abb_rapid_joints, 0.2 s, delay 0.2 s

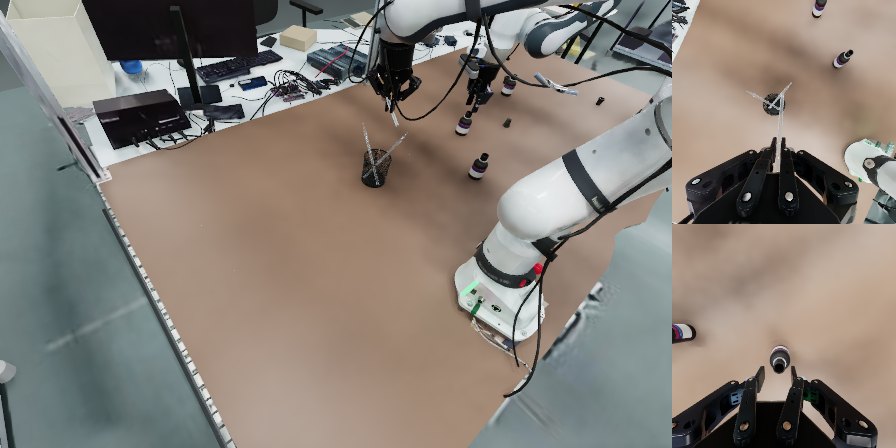R joints 31 36 18 -93 -14 127 -6, 474 -30 125, 1 -1 -100, 87 -49 1, 45. L joints -7 -23 10 -138 -5 114 71, 423 527 322, 0 -15 -99, -91 -40 6, 9. Camera -57 1143 755, 46 -46 -76, -63 -77 8
T_ROB_R: MoveAbsJ [30.9,35.7,18.3,-93.4,-13.8,126.9,-6.1], vmax, fine, tool0;
T_ROB_R: g_MoveTo 44.8;
T_ROB_L: MoveAbsJ [-6.6,-23.4,9.6,-137.5,-5.0,114.2,70.7], vmax, fine, tool0;
T_ROB_L: g_MoveTo 8.8;

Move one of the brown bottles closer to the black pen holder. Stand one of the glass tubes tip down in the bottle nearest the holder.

T_ROB_R: MoveAbsJ [27.6,30.7,22.2,-95.4,-8.9,128.1,-11.9], vmax, fine, tool0;
T_ROB_L: MoveAbsJ [-9.6,-23.9,15.0,-137.0,-15.3,112.0,80.6], vmax, fine, tool0;
T_ROB_L: g_MoveTo 0.0;
